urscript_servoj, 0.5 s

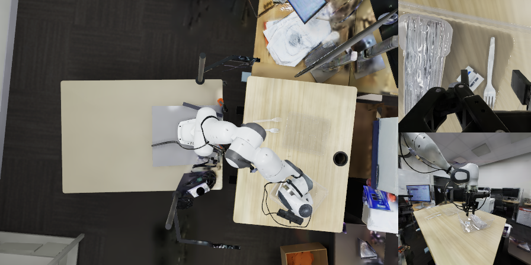R joints -6 20 -35 -113 17 129 -115, 471 -384 125, 2 0 -100, -91 42 -2, 53. Camera -66 0 2023, 2 0 -100, 100 -2 2
servoj([-0.1078, 0.3445, -0.6173, -1.9725, 0.2897, 2.2563, -2.0026])
rq_move(101)

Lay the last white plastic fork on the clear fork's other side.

servoj([-0.1070, 0.3701, -0.6196, -1.9459, 0.2893, 2.2365, -1.9974])
rq_move(103)
